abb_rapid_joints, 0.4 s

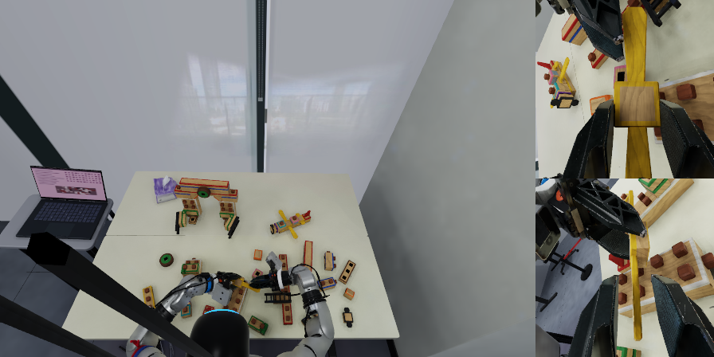R joints -46 -41 20 19 48 54 70, 283 -51 103, -2 97 -26, 70 -18 -69, 24. L joints -41 48 -31 -11 9 -7 -52, 292 5 95, 27 -79 -55, -62 29 -73, 31. Camera -62 -68 1000, 68 -4 -73, -3 -100 2
T_ROB_R: MoveAbsJ [-46.2,-40.5,20.0,19.3,48.2,53.9,70.2], vmax, fine, tool0;
T_ROB_R: g_MoveTo 23.7;
T_ROB_L: MoveAbsJ [-40.8,47.7,-31.5,-11.3,9.5,-6.7,-52.1], vmax, fine, tool0;
T_ROB_L: g_MoveTo 30.8;

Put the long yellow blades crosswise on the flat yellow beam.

T_ROB_R: MoveAbsJ [-46.3,-37.6,20.3,18.7,48.3,54.8,66.9], vmax, fine, tool0;
T_ROB_R: g_MoveTo 22.6;
T_ROB_L: g_MoveTo 0.0;
